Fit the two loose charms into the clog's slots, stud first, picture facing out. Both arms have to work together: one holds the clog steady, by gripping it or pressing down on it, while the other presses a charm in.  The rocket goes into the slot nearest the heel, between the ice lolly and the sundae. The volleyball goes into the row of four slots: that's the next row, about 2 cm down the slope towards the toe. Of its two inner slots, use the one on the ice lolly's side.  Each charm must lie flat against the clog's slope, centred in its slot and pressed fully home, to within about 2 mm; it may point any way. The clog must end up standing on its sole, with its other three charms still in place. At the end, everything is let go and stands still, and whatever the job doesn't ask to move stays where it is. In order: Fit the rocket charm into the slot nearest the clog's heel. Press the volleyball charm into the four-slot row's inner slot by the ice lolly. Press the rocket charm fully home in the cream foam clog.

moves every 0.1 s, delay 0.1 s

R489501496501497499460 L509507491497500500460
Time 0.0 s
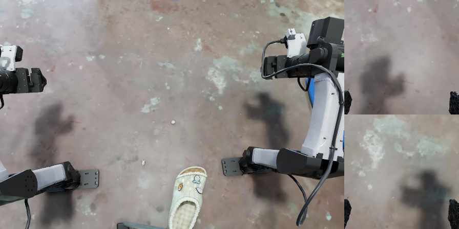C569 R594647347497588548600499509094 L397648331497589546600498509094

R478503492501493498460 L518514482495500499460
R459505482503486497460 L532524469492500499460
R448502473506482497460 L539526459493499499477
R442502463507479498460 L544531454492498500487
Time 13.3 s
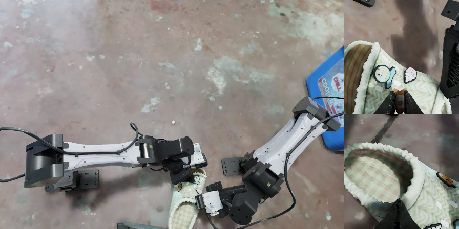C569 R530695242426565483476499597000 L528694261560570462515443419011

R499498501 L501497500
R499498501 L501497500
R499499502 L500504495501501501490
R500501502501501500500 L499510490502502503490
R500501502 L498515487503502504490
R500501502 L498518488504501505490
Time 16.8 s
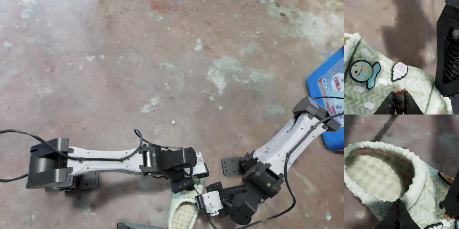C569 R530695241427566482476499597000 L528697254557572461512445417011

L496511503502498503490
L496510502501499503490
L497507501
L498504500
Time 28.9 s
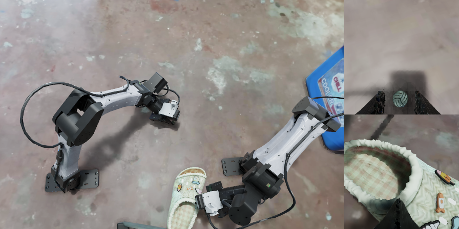C569 R530695242427566485477497597000 L512716323564571470458499409031

L502503499
L502503499
L502503499
L502503499
L502503499
L502503499
L501501499
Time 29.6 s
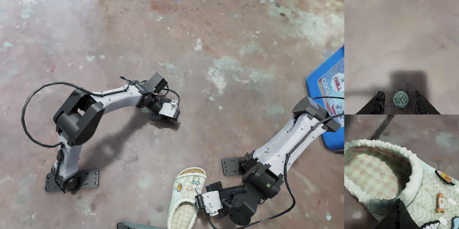C569 R530695242427566485477497597000 L513717324564571470458499409031

L501500498
L501499498
L501499498
L501499498
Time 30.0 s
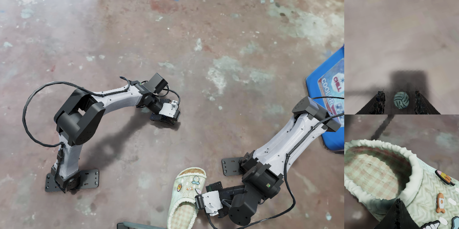C569 R530695242426566484477497597000 L513718324564571470459499409031

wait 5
L500499499500501500468
L500499499500501499468
L500499499500501499487
L500499499500501499487
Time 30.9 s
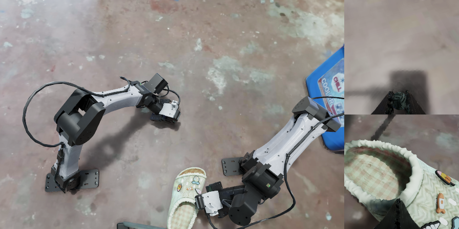C569 R529695242426566484477497597000 L513718323564571470459499409014

L500498499500501499487
L501498500
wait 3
L502478501
L504457503501501497490
L510438488502506496490
L515422473502512494490
L519421446501521493490
L521426429501527492490
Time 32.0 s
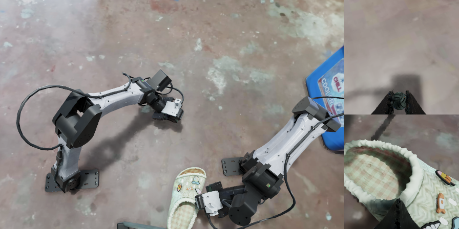C569 R529695242426566484477497597000 L517707320563570466453499412014

L515443417499531493490
L510456413498532495490
L503460414497531495490
L500461415497531494490
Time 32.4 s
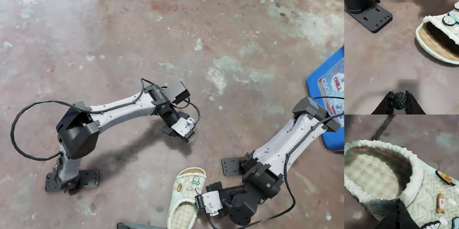C569 R529695242426566484477497597000 L525695294553566446427502431014

L494464417497530493490
L491466420497530493490
L489480436497524495490
L490492451498518497490
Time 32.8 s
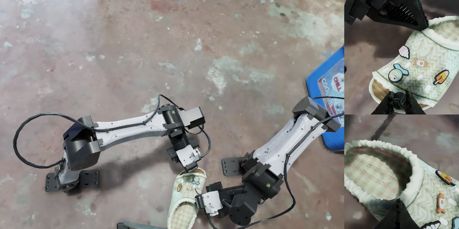C569 R529695242426566484477497597000 L526689266535562430409505458014

L490511476500509502490
L491525493502502506490
L492524501501499507490
L496517504502499505490
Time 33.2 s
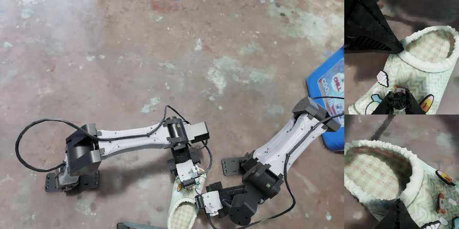C569 R529695242426566484477497597000 L524691257527561426405504468014

L499508504503499502490
L499504504503499501490
L498503504503499502490
L497503504503499502490
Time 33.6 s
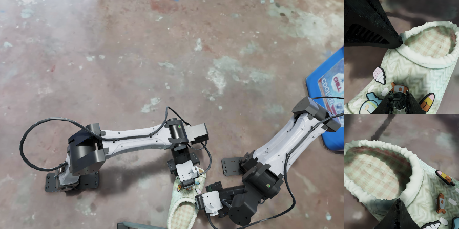C569 R529695242426566484477497597000 L525694257527561425405503468014

L497503504503499503490
L497503504503499503490
L497503504503499503490
L497503504503499503490
L497503504503499502490
L497502503502499502490
L497501502
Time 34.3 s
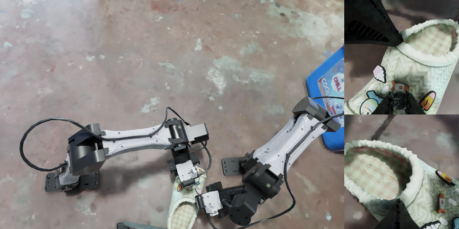C569 R529695242426566484477497597000 L525694257527562426405503468014

L497501502
L497501502
L497500502
L497501502
L497501502
L497500502
L497501502
L497501502
L497501502
L498506501
L500512501502500502490
L500516501
L501518501503500502490
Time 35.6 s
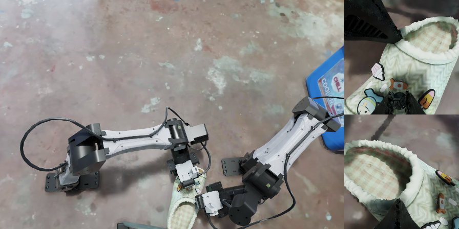C569 R529695242426566484477497597000 L524695257526563427405503468014

L500517500
L500513500
L500509500
L501507500
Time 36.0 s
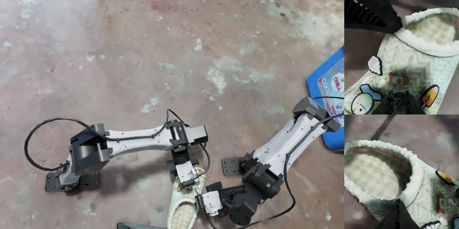C569 R529695242426566484477497597000 L524699258525565428405502468014

L500506499
L500506499
L500505499
L500504499
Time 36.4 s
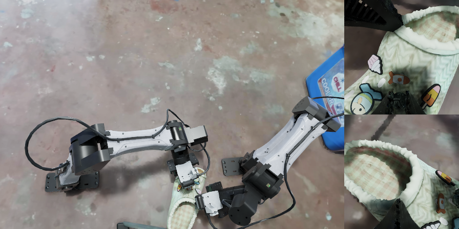C569 R529695242426566484477497597000 L524700258526565428405502468014

L500504499
L500504499
L500504499
L500504499
L500504499
L499503500
L499501500
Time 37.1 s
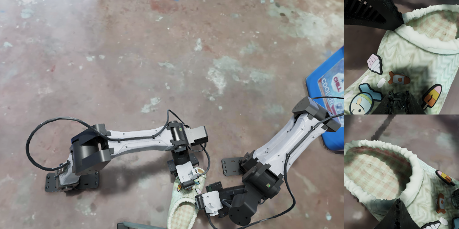C569 R529695242426566484477497597000 L524701258525565428405502468014

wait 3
R501503501 L500500500
R502505501501500498500 L500501500
R502505501 L500502500
R502505501 L500504500
R501502501500500499500 L500503500
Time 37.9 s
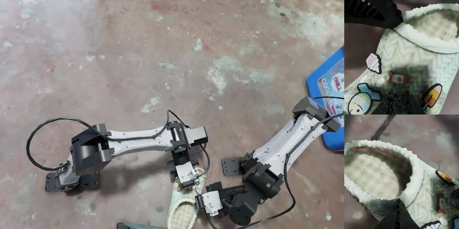C569 R530695242427566484477497597000 L524701258525565428405502468014

R500500500500500500500 L500503500
L500502500
L500502500
L500502500
L500502499
L500502500
L500502500
L500502500
L500502499
L500502500
L500502500
L500502500
L500502499
hold
R501503501 L500501500500499501490
R502505501501500499500 L500500500499499502490
R502505502 L500501500
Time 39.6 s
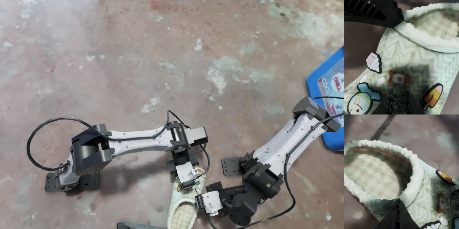C569 R530695242427566484477498597000 L524701258525565429405502468014

R501505502 L500502500
R501502501
R500500501500500500500
L500498500
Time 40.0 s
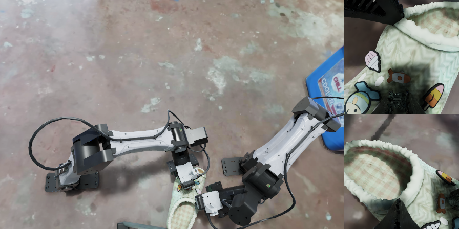C569 R530695242427566484477498597000 L524702258525565428405500467014

L500498500
L500498500
L500498500
L500498500
L500498500
L500498500
L500498500
L500498500
L500498500
L500498500
L500498500
L500498500
R503506501502500498500 L500499499
R505512503503499496500
R504512503503500496500 L499504500501500501490
R503511503503500497500 L497509500502500503490
R503510503503500497500 L498508500502500503490
R503510503503500498500 L498508500502500502490
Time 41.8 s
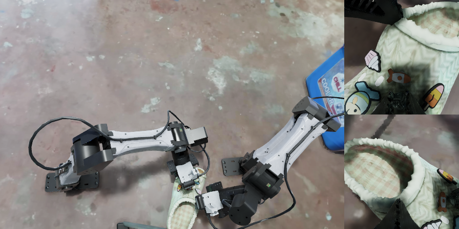C569 R530696242427567484476498597000 L524702258525565428406500467014

R501504502501501499500 L499503500501500501490
R498499501500501501500 L500498500500501499490
R498499501 L501498500
hold
hold
hold
R498499501
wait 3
R500502501501500500500 L500499500501500498514
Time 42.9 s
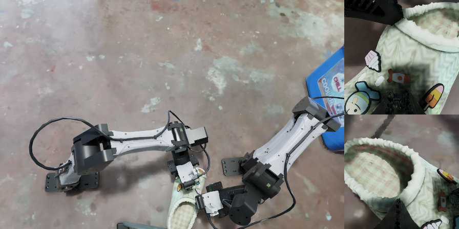C569 R530696242427567484476498597000 L524702258524565428406499467014

R502506502501500499500 L500499500500500499508
R502506502 L500499500500500499506
R501506502
R500503502 L502485501501500496500
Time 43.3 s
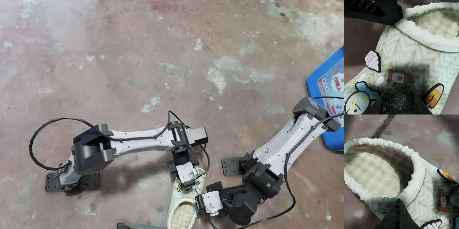C569 R530696242427567484476498597000 L524702257524565428405499467022

R499500501500500501500 L503471502501500493500
L503460503498500491500
L501452504496501489500
L499454504493501489500
